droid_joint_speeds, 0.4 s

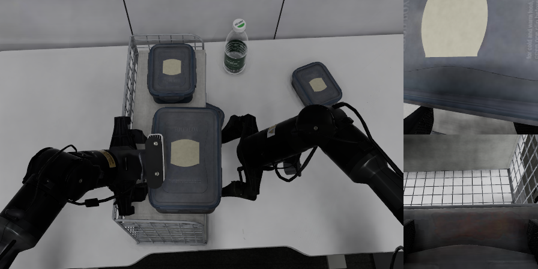R joints 30 95 -75 40 60 106, 271 -17 234, 0 64 -77, -100 4 3, 99. L joints -30 72 -62 -11 52 70, 274 127 245, 36 -38 -85, -92 -3 -38, 71. Camera 20 30 937, 41 -1 -91, -3 -100 0

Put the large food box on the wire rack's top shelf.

[-0.01, -0.04, 0.12, 0.11, -0.10, -0.07, 0.00, 0.12, -0.40, -0.08, 0.03, 0.13, 0.18, 0.29]
